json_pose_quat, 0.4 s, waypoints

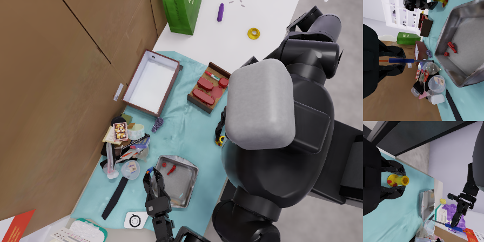R 58 -15 57, -10 90 -43, 99 10 -1, 34. L 287 232 209, 60 -68 -41, 74 67 -2, 16. Camera 199 141 1059, 7 -16 -98, -91 -41 0
{"right": {"position": [0.058, -0.015, 0.057], "rotation": [0.398, -0.568, -0.627, -0.355], "gripper": 0.034}, "left": {"position": [0.287, 0.232, 0.209], "rotation": [0.493, 0.337, 0.769, -0.229], "gripper": 0.016}}

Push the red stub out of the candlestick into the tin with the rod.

{"right": {"position": [0.057, -0.013, 0.058], "rotation": [0.396, -0.569, -0.628, -0.353], "gripper": 0.054}, "left": {"position": [0.286, 0.231, 0.208], "rotation": [0.492, 0.338, 0.769, -0.229], "gripper": 0.000}}
